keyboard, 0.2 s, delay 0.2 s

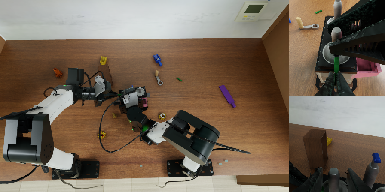R -73 723 362, -35 13 93, 94 0 35, 28. L -125 741 355, 87 46 18, 20 0 -98, 5. Camera 878, 1 90 43, 100 -2 0

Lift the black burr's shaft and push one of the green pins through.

R> x8 L> x5
